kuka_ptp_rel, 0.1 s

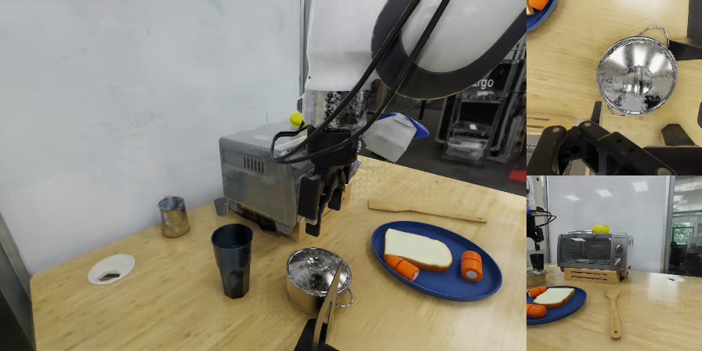R joints 0 3 23 -127 -2 131 13, 492 210 165, 0 0 -100, -18 98 0, 88. Camera 299 535 415, 66 -63 -41, -69 -72 -2

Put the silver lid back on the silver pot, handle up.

GRIP(88.2)
